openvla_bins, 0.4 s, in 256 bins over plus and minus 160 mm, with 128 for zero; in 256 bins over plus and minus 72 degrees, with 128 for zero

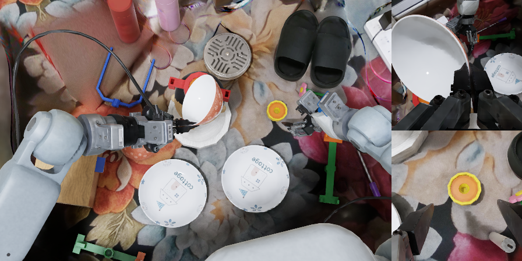R 256 -45 1384, -40 -14 90, 65 -74 17, 72. L -1 -12 1070, 82 -9 57, 4 99 9, 2. Camera 1436, 0 -21 -98

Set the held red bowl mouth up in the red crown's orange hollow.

126 127 138 128 129 127 186 119 105 140 147 96 157 0
